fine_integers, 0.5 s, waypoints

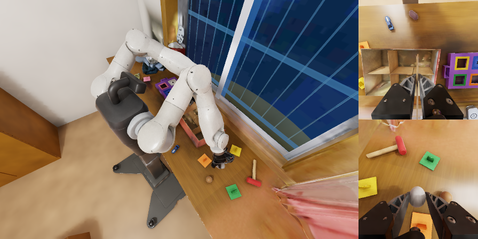R 242 -449 88, 3 -41 -91, -100 -5 0, 35. L 385 -55 221, 0 2 -100, 26 96 2, 3. Camera -110 -435 913, 41 40 -82, 70 -71 0
24190,-44863,8844,20481,-19422,4403,3515,38536,-5487,22137,-4185,-31119,-302,280

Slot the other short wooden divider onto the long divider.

24169,-44861,8844,20489,-19406,4414,0,37056,-7298,21686,-4401,-31661,131,0
